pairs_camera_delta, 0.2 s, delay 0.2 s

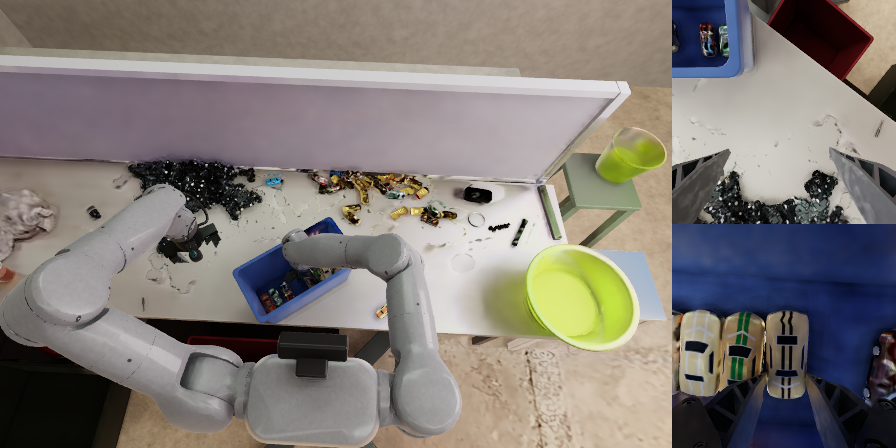R -99 178 1251, -1 44 90, -81 52 -27, 30. L -382 77 1031, -1 44 90, -85 47 -24, 82. Camera 1224, 1 -44 -90

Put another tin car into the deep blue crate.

R: position x=-6 y=-2 z=+0 rotation rx=+0.6 ry=+1.7 rz=+2.8 grip=+12 | L: position x=+0 y=+0 z=+0 grip=+1
